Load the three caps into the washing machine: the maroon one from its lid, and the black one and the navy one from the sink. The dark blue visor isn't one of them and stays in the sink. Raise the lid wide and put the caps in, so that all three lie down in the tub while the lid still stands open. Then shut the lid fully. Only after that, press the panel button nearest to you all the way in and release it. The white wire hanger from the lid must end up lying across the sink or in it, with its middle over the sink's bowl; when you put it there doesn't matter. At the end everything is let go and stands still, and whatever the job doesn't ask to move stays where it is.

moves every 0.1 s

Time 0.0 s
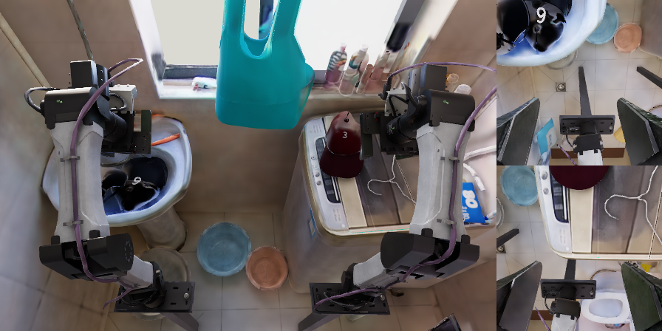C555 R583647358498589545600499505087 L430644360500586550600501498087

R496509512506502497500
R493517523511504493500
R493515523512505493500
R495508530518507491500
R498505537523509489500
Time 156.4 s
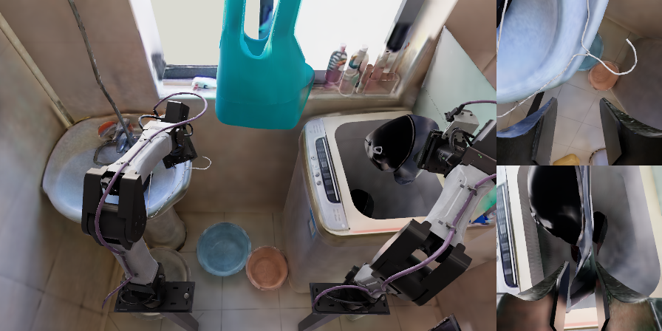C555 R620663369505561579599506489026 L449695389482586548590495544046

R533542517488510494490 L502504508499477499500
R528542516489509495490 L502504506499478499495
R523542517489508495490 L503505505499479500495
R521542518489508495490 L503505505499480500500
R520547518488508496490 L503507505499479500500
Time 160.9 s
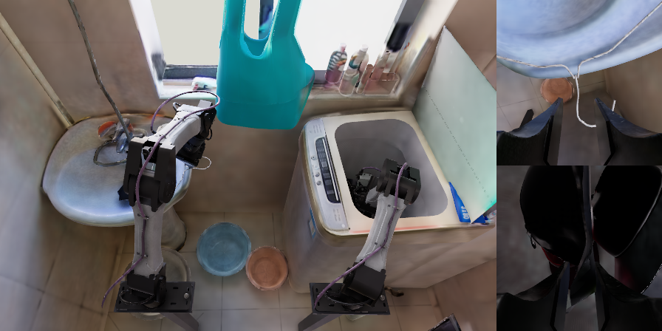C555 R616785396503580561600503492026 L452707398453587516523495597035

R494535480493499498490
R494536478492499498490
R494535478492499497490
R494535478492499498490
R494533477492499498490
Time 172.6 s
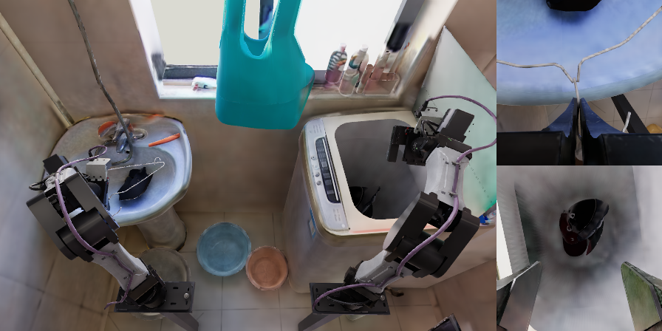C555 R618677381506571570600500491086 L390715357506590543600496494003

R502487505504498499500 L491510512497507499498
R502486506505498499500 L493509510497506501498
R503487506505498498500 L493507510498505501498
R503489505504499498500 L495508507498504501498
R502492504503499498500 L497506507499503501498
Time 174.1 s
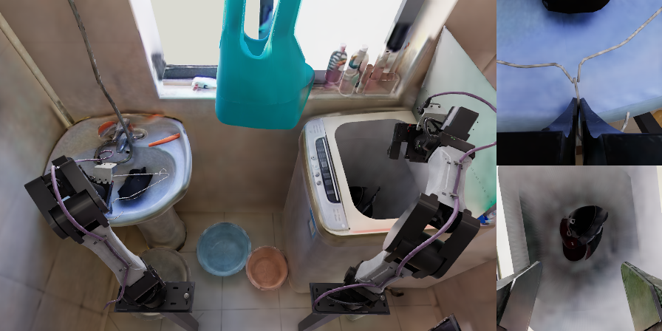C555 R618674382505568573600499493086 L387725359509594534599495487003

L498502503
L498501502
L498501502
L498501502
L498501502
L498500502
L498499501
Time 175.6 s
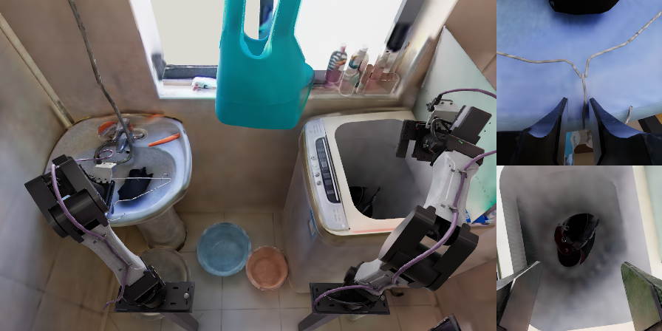C555 R620664378512562578599494489086 L386726360507594533599497488024

R492485474501503503500 L504500500
R491489472500503505500 L503500499
R491485468500504506500 L503500500
R491489473500503506500 L503500500
R490486475501502505500 L503500500
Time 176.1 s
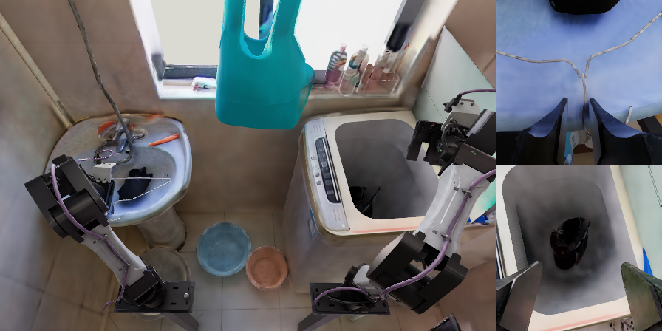C555 R621654369518557580598493483086 L386726360507594533599497489024

R490484474501502505500 L503500500
R491479470502503505500 L503500499
R491483476502502505500 L503500500
R489476471504503505500 L503488497
R489471465504503505500 L502475496
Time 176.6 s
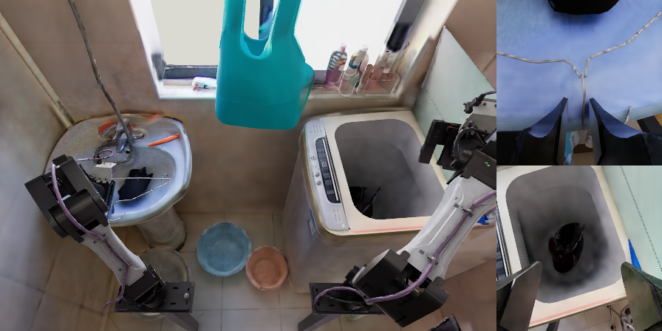C555 R621641358525550583597492476086 L386725360507594533599497489024

R490461456506505505500 L502463493
R488455453507505504500 L502451492
R486458455507503505500 L500439489505497501532
R486463458507502506500 L499432486508494502532
R497475467505500507500 L500428481510492502540
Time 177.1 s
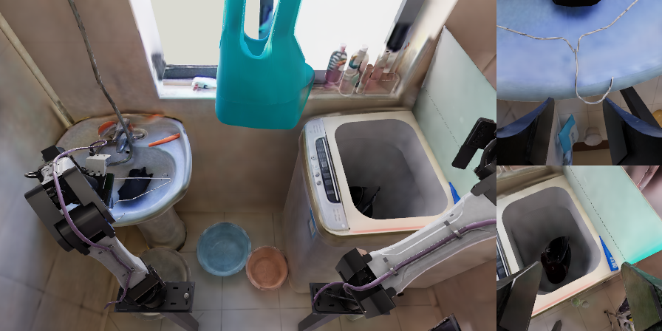C555 R622618339539536585592490462086 L387711358506593535599498489055

R506483476505498508500 L498428480511489502533
R521496489503496510500 L499449486508492501524
R533506497502495512500 L501470491505495499507
R531514502501495512500 L502487495502498498500
R533514502501496510500 L501492497501498498500
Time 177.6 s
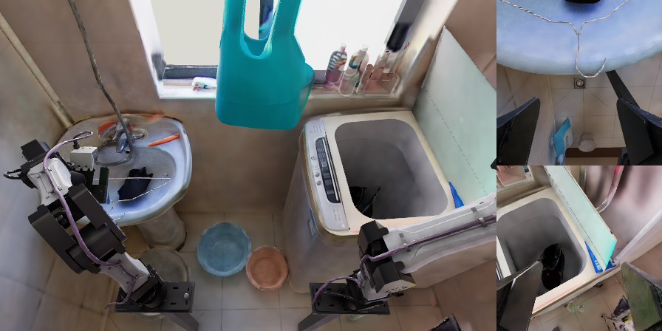C555 R633609331542532585590493458086 L387695353500591542600501497086

R534510502501497508500 L499492498
R532503501502498505500 L498491499503498500500
R534509507502498506500 L497491500503499500500
R534517512502499507500 L497491501
R526521524501499506500 L498492502
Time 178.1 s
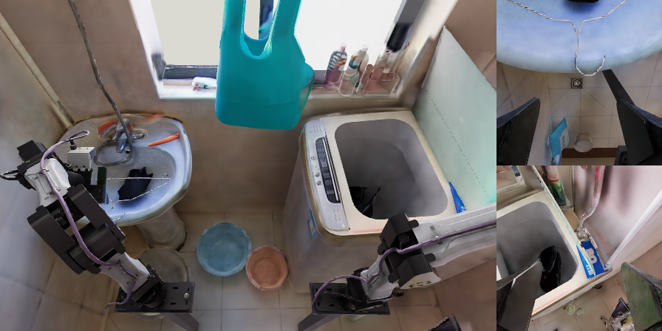C555 R644609332542531585590494457086 L387694352501590543600500499086

R518525533501499505500 L499495501
R512532540501500505500
R509530538500502504500
R505523533500503501500
R503518530500503500500
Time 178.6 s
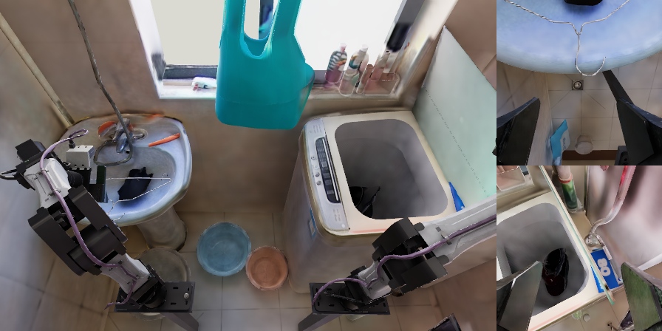C555 R644619347537533587592498462086 L387693353500590545600500499086

R491518518498502502500
R479518509496499503500
R469518503494497505500
R458521502493494507500
R451524502491492508500
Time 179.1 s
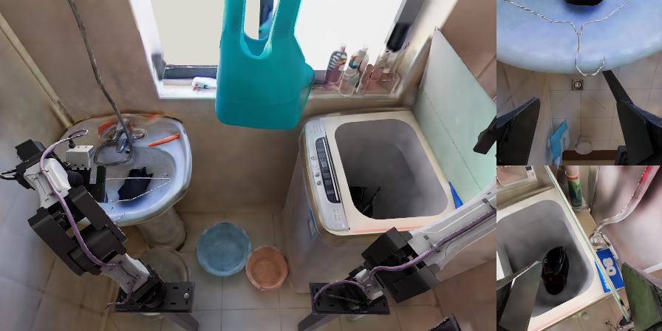C555 R636620349537535586593494463087 L387693353500590545600500499086

R448528501490490510500
R447533500488489511500
R448539499485488512500
R455541499485489512500
R457545498483488512500
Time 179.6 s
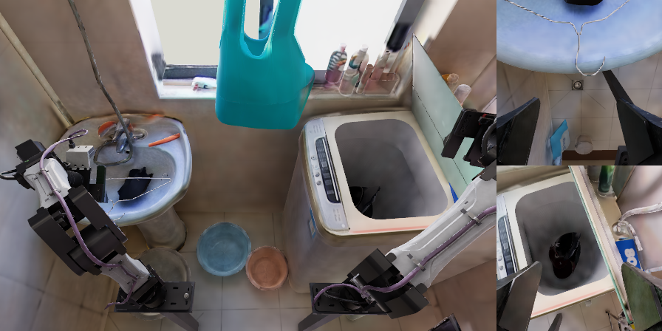C555 R619623349525543586597492476087 L387693353500590545600500499086

R456548497482488512500
R457548496482488512500
R457551495480489513500
R458554495478491512500
R461553495478492511500
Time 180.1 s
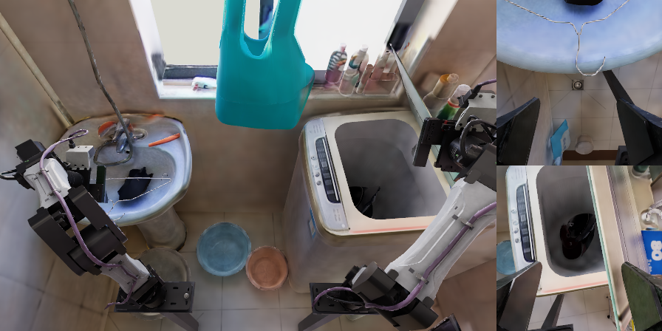C555 R606631350513555583599492490087 L387693353500590545600500499086

R462555493477493510500
R464555491476494509500
R467552491477496509500
R470555491476498508500
R472556491476500507500
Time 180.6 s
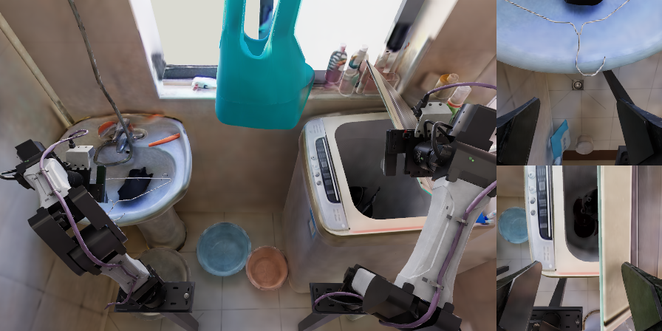C555 R592645350500571570600495505087 L387693353500590545600500499086

R475554491477501506500
R477554491477502504500
R479554491477502503500
R482552492478502502500
R485554493480504501500
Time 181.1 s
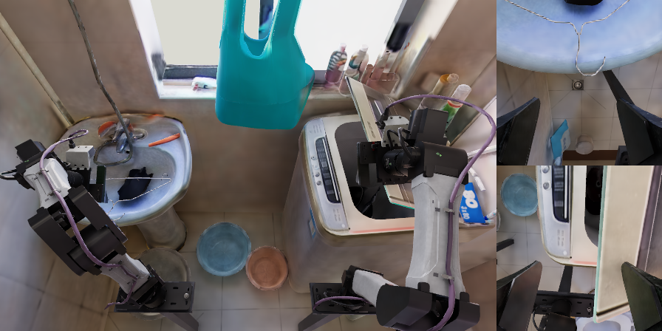C555 R582659349496583555599498511087 L387693353500590545600500499086

R488557495481505499500
R491551496484505498500
R492550498485505497500
R492551500486505496500
R493548499487505496500
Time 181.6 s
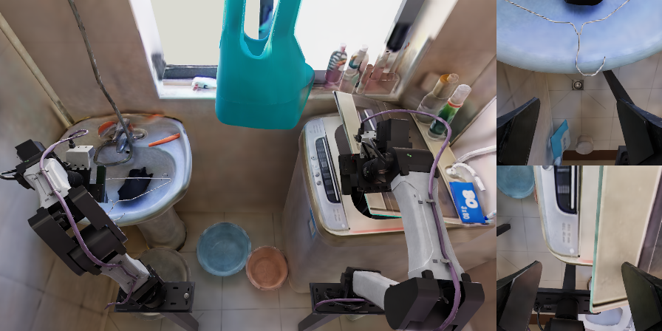C555 R576674348498590543599497510087 L387693353500590545600500499086

R495550498487505496500
R498550498489505495500
R498554497489504495500
R498556496489504494500
R500544506492503494483
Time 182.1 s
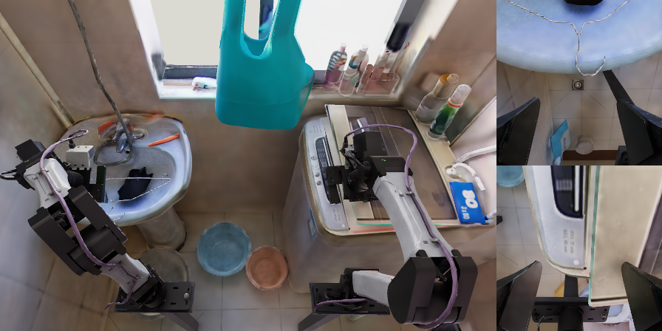C555 R574688349502593536599494509087 L387693353500590545600500499086

R501531515494503493483
R503514526498503492461
R503502532499502492470
R503495529501502493482
R497498530501502494481
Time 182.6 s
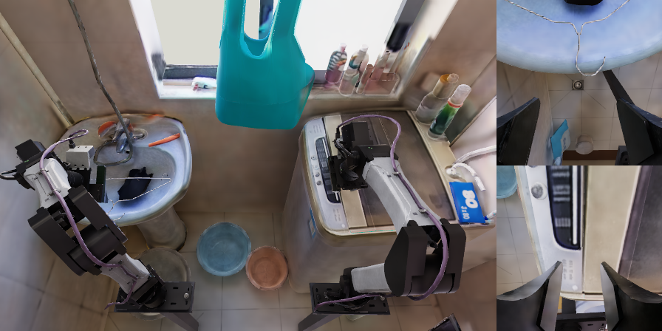C555 R573691360508592538599488508041 L387693353500590545600500499087

R490507526498502494482
R483516525495502495478
R481520522495503496488
R483521516495504497493
R491517508496504497500
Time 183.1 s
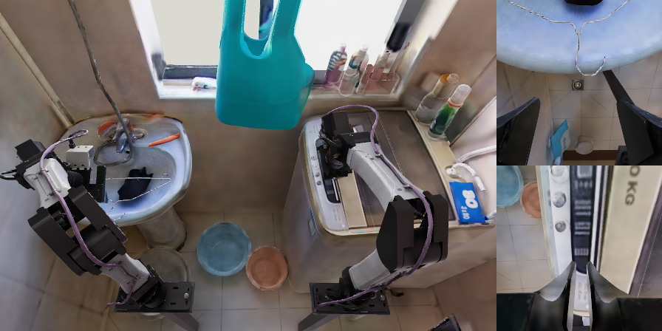C555 R565693371510591539599486509012 L387693353500590545600500499087

R493516507496504497488
R494516506496503497488
R492517506495502497500
R492518504495502497500
R494516502495502496500
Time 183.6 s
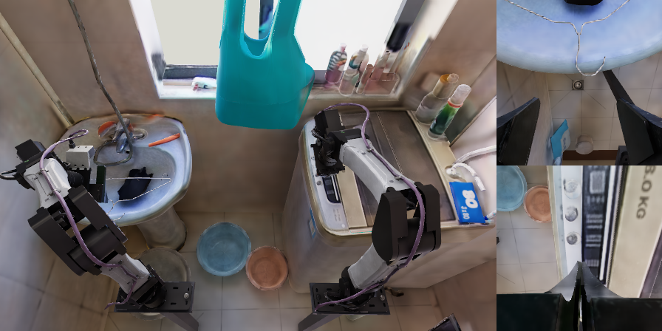C555 R562694374510591540599486508000 L387693353500590545600500499087

R495516502495503496500
R496516502495503496500
R496517502495502497500
R497516500495502497500
R499515498495502496500
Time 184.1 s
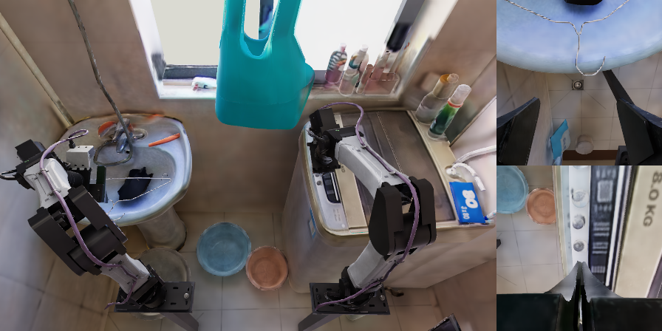C555 R560695376510591540599486508000 L387693353500590544600500499087

R500514497495502496500
R501514496495502496500
R501514496494502496500
R501514496494502496500
R501512495495501497500
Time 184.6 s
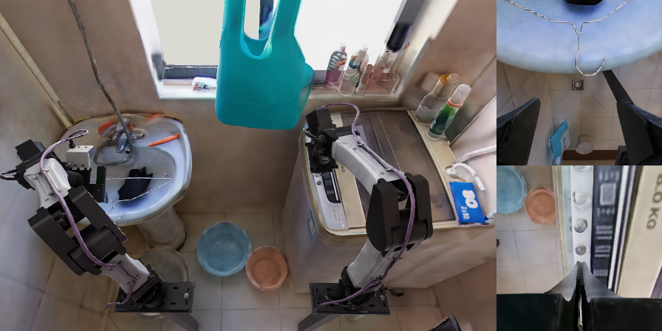C555 R559697377512592538598484507000 L387693353500590544600500499087

R502508494496501498500
R503503494
R502503494
R501503494
R501503495
R501503495
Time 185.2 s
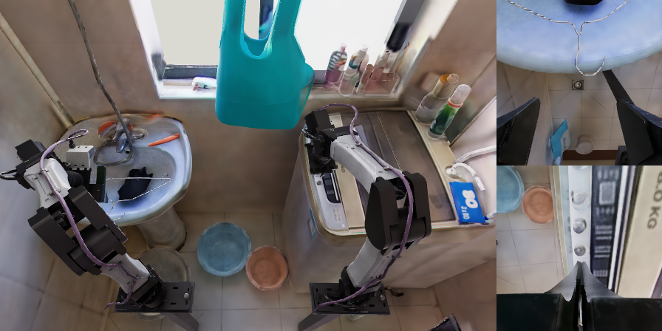C555 R559698377513592538598483506000 L387693353500590544600500499087

R501503496
R500502497
R500502498
R500502498
R500502499
hold
R500502499
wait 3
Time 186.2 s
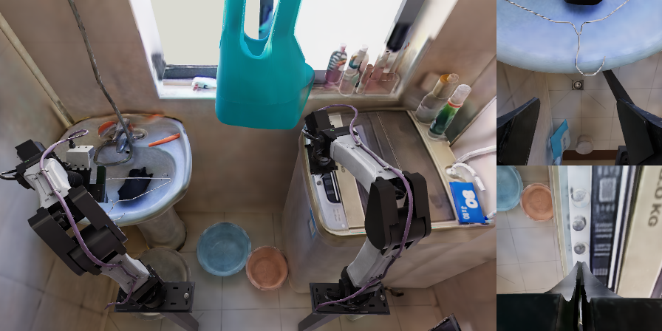C555 R559698376514592537598483506000 L387693353500590544600500499087

hold
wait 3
R501506500
R502512499
R503516499
R502515504
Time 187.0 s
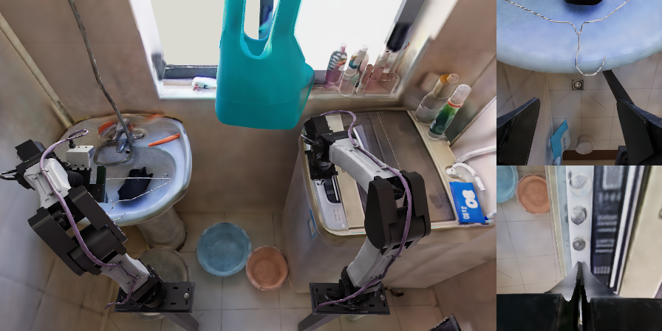C555 R560703373515594532598482507000 L387693353500590544600500499087

R500510510505499501500
R500506512505499502500
R500505513505499501500
R500504513505499501500
R501505511505500501500
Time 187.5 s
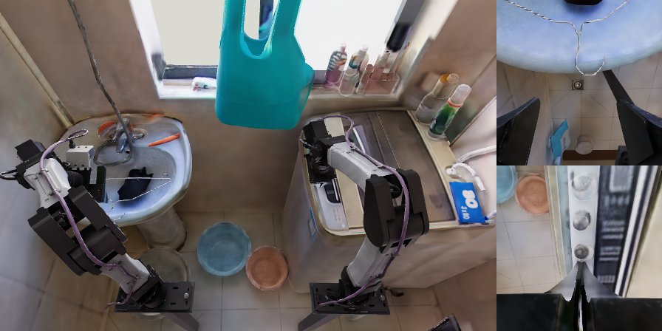C555 R560707373515593532598482508000 L387693353500590544600500499087

R502506510505500501500
R502504510505500501500
R502503510504500501500
R502503510504500501500
R502503511504500501500
R502503511504500501500
R502503511504500501500
R502503510504500501500
R502502511504500501500
R502503511504500501500
R502503510504500501500
R502503511504500501500
R502502510504500501500
R502503510504500501500
R502503511504500501500
R500492510504500501500
R498482510504500501500
R497469508504500501514
R496457506505500501513
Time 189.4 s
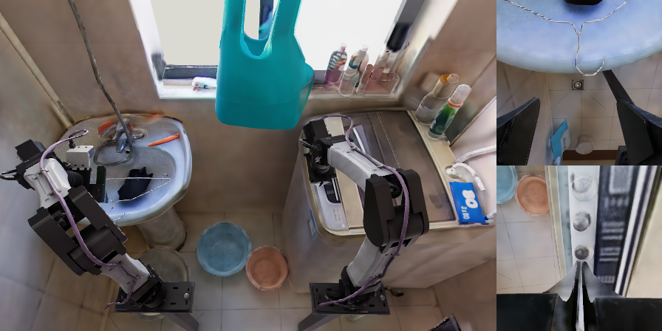C555 R560706373515593533598482508002 L387693353500590544600500499087

R496445499505500501540
R498437489504500501537
R498429483504500501540
R499427480505501501540
R500446483504501501532
